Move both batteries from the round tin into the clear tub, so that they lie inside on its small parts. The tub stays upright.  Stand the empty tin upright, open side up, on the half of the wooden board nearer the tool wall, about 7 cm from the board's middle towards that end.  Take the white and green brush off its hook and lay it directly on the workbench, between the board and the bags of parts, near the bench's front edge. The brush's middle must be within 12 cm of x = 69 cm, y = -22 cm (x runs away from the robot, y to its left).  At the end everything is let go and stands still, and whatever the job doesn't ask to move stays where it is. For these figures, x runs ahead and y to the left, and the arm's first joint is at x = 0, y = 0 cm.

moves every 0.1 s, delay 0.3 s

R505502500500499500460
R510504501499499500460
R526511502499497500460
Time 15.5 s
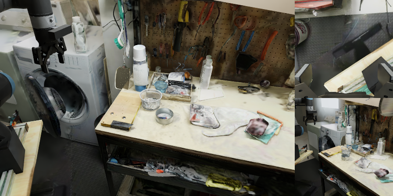C536 R410595430496600498469497405085

R539517502498496500490
R559526504497494500460
R574532504496492500460
R587538505495491500471
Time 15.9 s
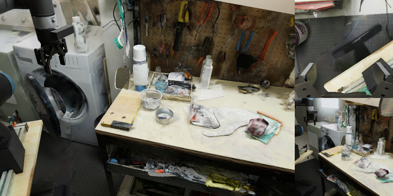C536 R413596430497600498470497405067

R594541506494490500473
R598543507494489500481
R600544507494489500493
R602545507494488500500
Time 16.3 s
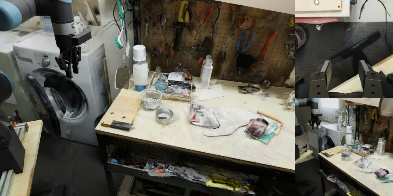C536 R429603431497600495476494403031

R603546507494488501500
R603546507494488501500
R603547507494489501500
R602546507494489500500
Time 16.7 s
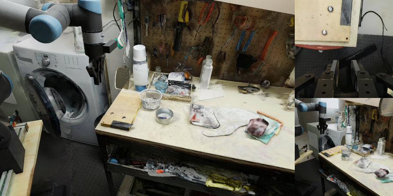C536 R453612433498599490485489402018

R601546507495489500500
R594545507495490500500
R587545506496491500500
R577547505496492500500
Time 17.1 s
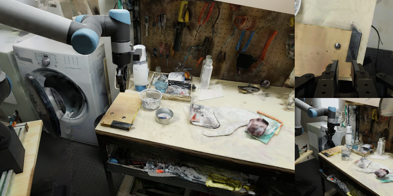C536 R481624435499599484495484401018

R570549505497494500500
R562551505498495501500
R555552504498497501500
R542545504
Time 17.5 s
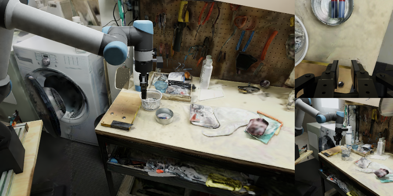C536 R502635436501598481502481402018

R532538503
R520526502
R511517501
R505510501
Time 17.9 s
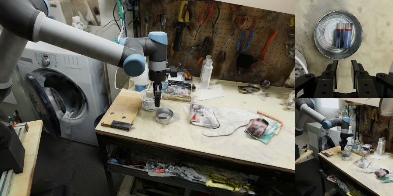C536 R514646437501598479504479402018

R502506501
R500504501
R500503501
R500503501
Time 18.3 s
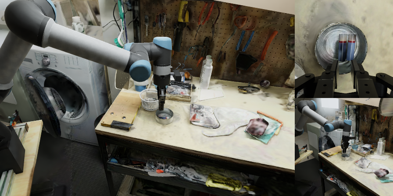C536 R517649438501598479504479402018

R500502500
hold
hold
hold
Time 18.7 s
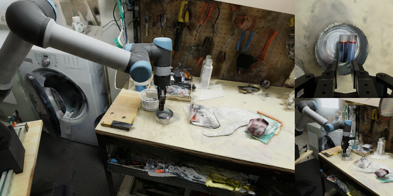C536 R517650438501598479505479402018

hold
R500504498500503500500
R501510496500507500500
R501519495500508500500
R501528494500509500500
R501527495500507500500
R501525496500505500500
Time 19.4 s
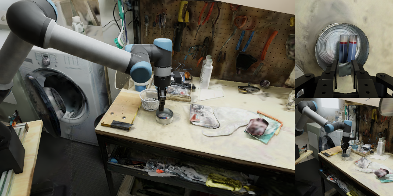C536 R517651438500598479503479402018

R501520497
R501517498
R502513498
R503511498
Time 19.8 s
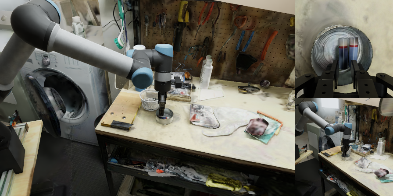C536 R518657437499598479497479402018

R504509498
R505507498
R506505499504500499500
R507504499508500499500
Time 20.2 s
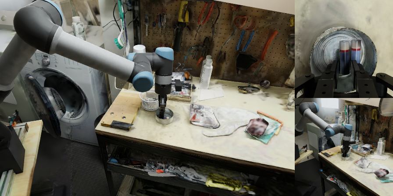C536 R518660437499598479496479402018

R506503500512500499500
R506503501514500499500
R504503502513500500500
R503502502512500500500
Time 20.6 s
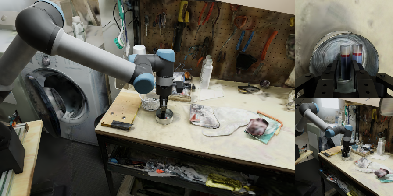C536 R520661437499598481496481402018

R502501503510500499500
R501501503508500499500
R500500502506500499500
R500498501504501500500
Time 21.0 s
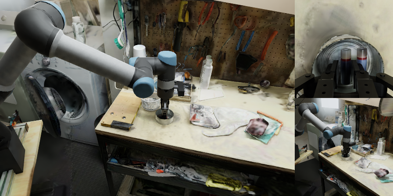C536 R521663437499600492497492400018

R500497500502501500482
R500496500501501500482
R500496500501500500482
R500497500
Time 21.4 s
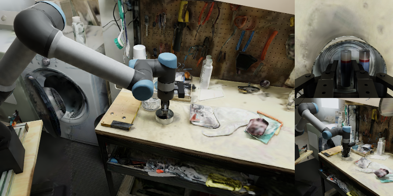C536 R521663438500600497497497400018

R500497499500500500487
R500498499500500500487
R500498499500500500487
hold
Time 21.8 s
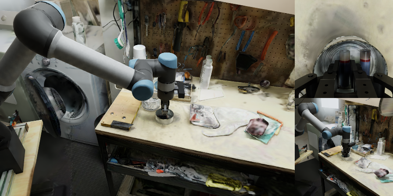C536 R521663438499600498496498400013

hold
hold
hold
hold
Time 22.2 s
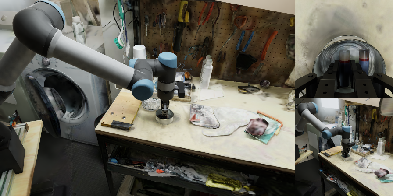C536 R521662438499600498496498400013

R500495501
R500490500
R500474500
R500460500
R499447503
R497437506
R489444519502500499490
R482453531504500499490
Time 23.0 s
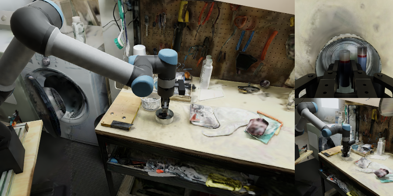C536 R521657438499600498496498400013

R470468550507500499490
R461481565509500499490
R458495570509500500490
R458506569509500500490
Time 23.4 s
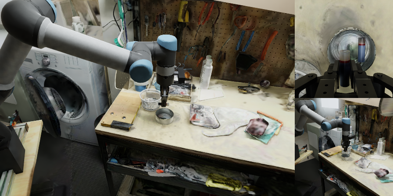C536 R519644441500600500496500400013

R467522556507500500490
R476536542505500500490
R484541528503500500490
R491542517
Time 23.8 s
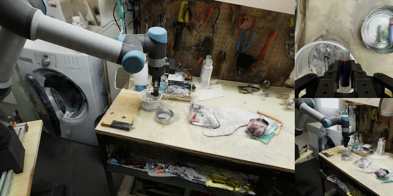C536 R510641456500600507496507400013

R494538510
R496533507
R497528505
R497524504
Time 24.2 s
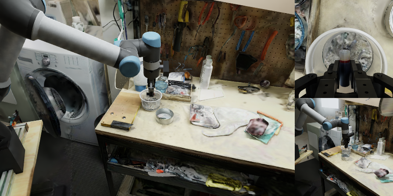C536 R506649464501599510496510401013

R497519503
R497515503
R498511502
R498509502
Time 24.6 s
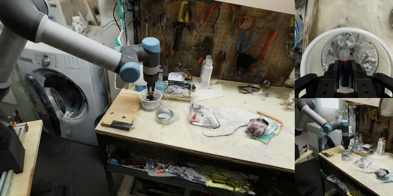C536 R506654465501599510496510401013

R498507501
R498505501
R499502501
hold
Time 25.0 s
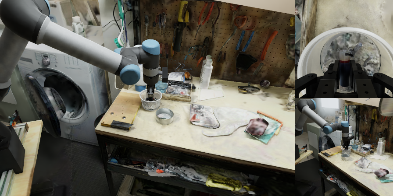C536 R505657465501599510496510401013

hold
hold
R500498499
R501498499
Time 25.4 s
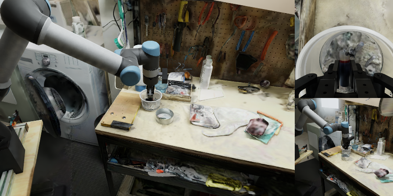C536 R505658466500599510496510401013

R501498499
R501498499
R501498499
R501498499
R501498499500500500514
R501498500
R501498500
hold
R500493500
R500487499500500500491
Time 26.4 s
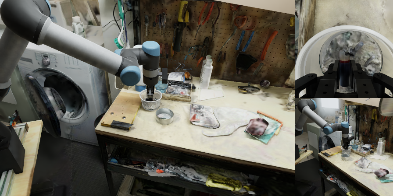C536 R505658465500599510496510401015

R500471497500500500491
R500457495499500500491
R505453484494500500490
R509453474489500500500
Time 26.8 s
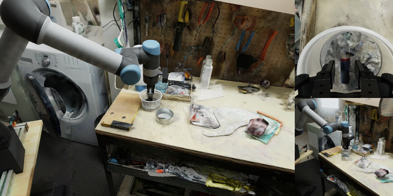C536 R505656465500599510496510401027

R519465452477501501500
R528478434467501502500
R533490424461501502500
R536499419458501503500
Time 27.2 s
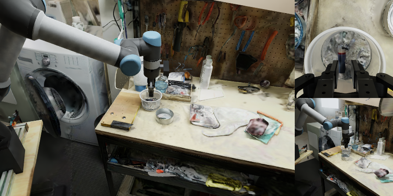C536 R506646462500600506496506400018

R530515432465501503500
R524528446472501502500
R515533466481501502500
R508535480489500501500
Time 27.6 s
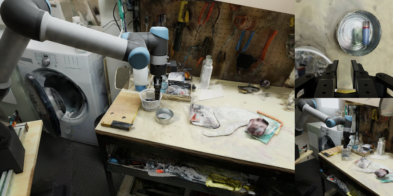C536 R514642445499597477495477403017

R504528490494500501500
R501521496497500501500
R500515499
R499511500
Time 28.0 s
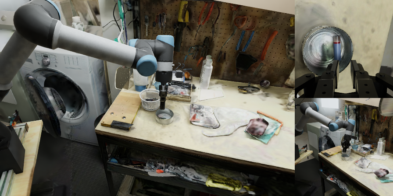C536 R519648435498591459495459409017

R499509501
R499508501
R499506501
R499504501
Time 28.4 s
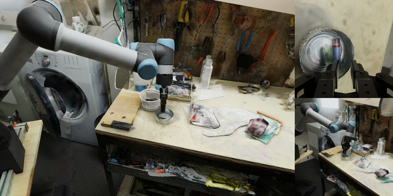C536 R519650434498591458495458409017

R499502501
hold
hold
hold
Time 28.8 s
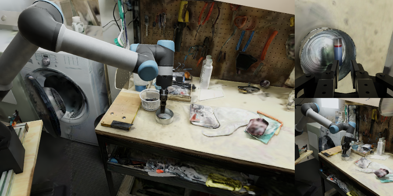C536 R519651434497591458495458410017

hold
R503505499
R507509498500498500500
R508517497
R508522497
R506522495
R504520494
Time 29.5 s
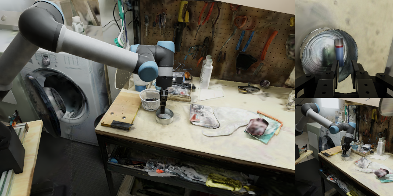C536 R519653434497591458496458410017

R502516491
R501512489
R501508490
R501505492
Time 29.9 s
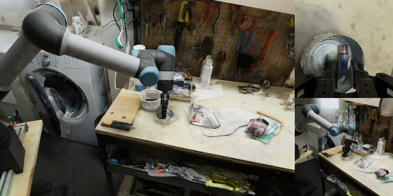C536 R521658434498591458497458409017

R500505495
R500506497
R500507498
R500507498
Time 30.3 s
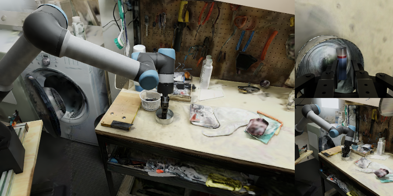C536 R521660432498591458497458409017

R500506498
R500504498
R500503499503500500500
R500502500506500500500
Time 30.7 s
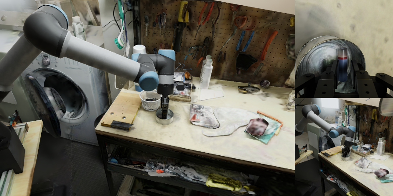C536 R521661432498591458497458409017

R501502501511500499500
R501501503515500499500
R501500504518500499500
R501500504519500499500
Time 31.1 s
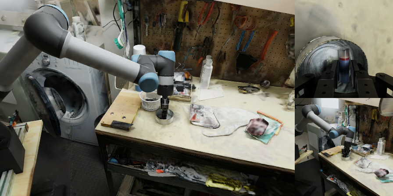C536 R521662432498591459497459409017

R500499504518500499500
R500499504517500499500
R500498503512500499500
R500498502508500499500
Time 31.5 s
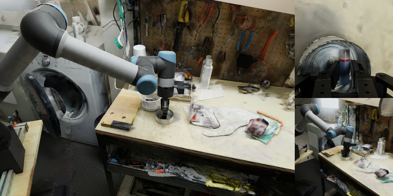C536 R521663433498596472497472404017

R500497501505500499500
R500497500
R500497500502500500483
R501496500501500500483
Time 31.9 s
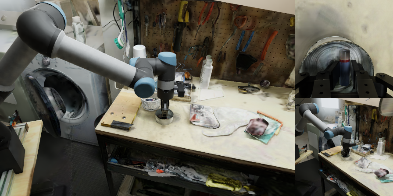C536 R521663434499598483497483402017

R501496500500500500483
R501497500
R501498500500500500486
R501498500500500500487
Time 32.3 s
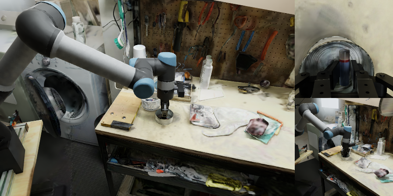C536 R521663434499599484497484401016

R501498500500500500487
R501498500500500499487
hold
hold
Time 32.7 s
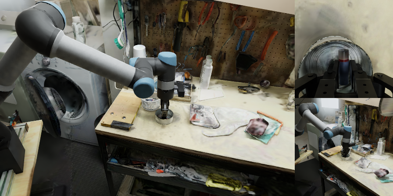C536 R521663434499599485497484401013

hold
hold
hold
hold
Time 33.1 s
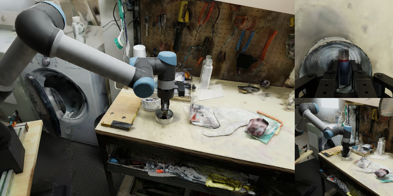C536 R521662434500599485496485401013

R499496500
R499490500
R500474500
R500459500
R499445503
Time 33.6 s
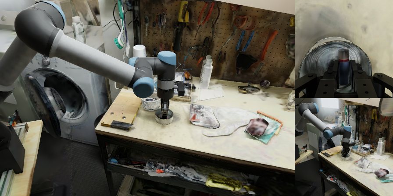C536 R521662434500599485496485401013

R497436506
R490443519499500500490
R483452533
R472467552498500500490
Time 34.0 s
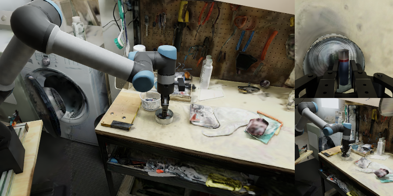C536 R521654434500599485496485401013

R464480568497500500490
R461492572
R461502571
R468517555
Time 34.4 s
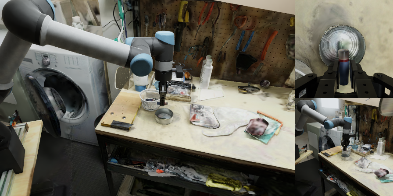C536 R517642440500599484496484401013

R476529539498500501490
R484535523
R491539511
R494536504
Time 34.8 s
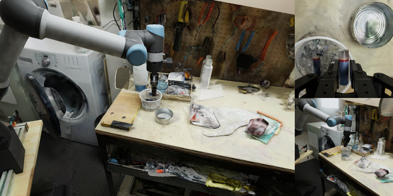C536 R507643458500598482496482402013

R497532500
R498527499
R498524498
R498519499
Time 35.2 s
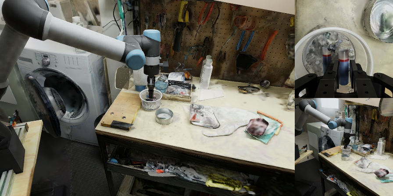C536 R505649460500598481496481402013

R499514499
R499510499
R499508499
R499507499
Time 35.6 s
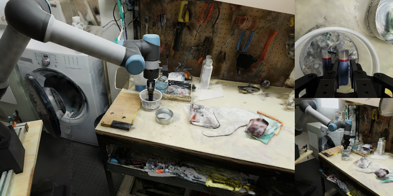C536 R505654460500598481496481402013

R499506499
R499506499
R500504500
R500502500
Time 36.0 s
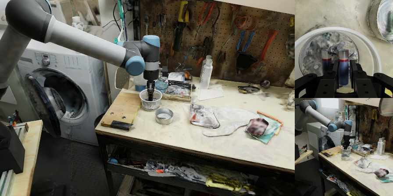C536 R505655460500598481496481402013

hold
hold
hold
R501498500
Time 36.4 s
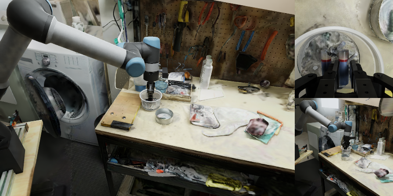C536 R505657460499598481497481402013

R501498500
hold
hold
R500499500500500500514
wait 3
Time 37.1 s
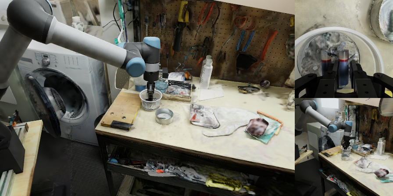C536 R505656460499598481497480402013

R500494501
R500489502500500500491
R501475504501500500491
R501462506501500499491
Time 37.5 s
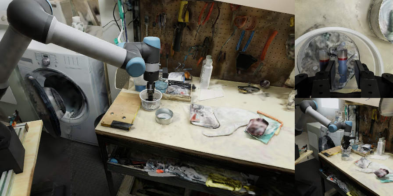C536 R505656460499598480497480402027

R505456500502495500514
R509454493503491500506
R519464476505482501508
R527474461507474502508
